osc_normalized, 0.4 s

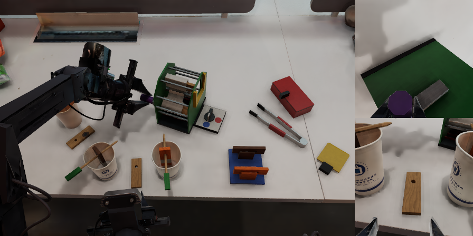R 243 147 48, 93 13 -36, 14 -99 1, 45. L 504 129 84, 37 -58 -72, 74 -28 61, 18. Camera 8 8 711, 57 5 -82, 4 -100 -4

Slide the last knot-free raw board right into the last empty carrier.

[0.003, -0.001, -0.001, -0.002, 0.001, 0.003, -0.05, 0.000, 0.000, 0.000, 0.000, 0.000, 0.000, 0.88]
